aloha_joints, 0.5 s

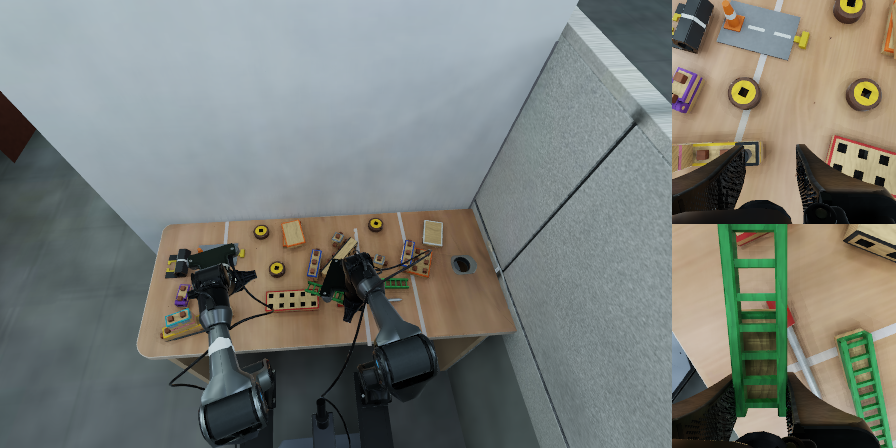R joints 13 76 -43 -2 63 -52, 194 -111 85, 1 -1 -100, 93 -37 2, 31. L joints 15 61 -48 1 59 -1, 221 229 166, 37 12 -92, 32 -95 0, 37. Camera -173 -37 1026, 56 -3 -83, -4 -100 0
[0.265, 1.057, -0.833, 0.017, 1.035, -0.019, 0.38, 0.233, 1.319, -0.753, -0.038, 1.091, -0.916, 0.31]

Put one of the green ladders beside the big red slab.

[0.265, 1.057, -0.833, 0.017, 1.035, -0.019, 0.39, 0.598, 1.485, -0.678, -0.021, 0.861, -0.994, 0.00]
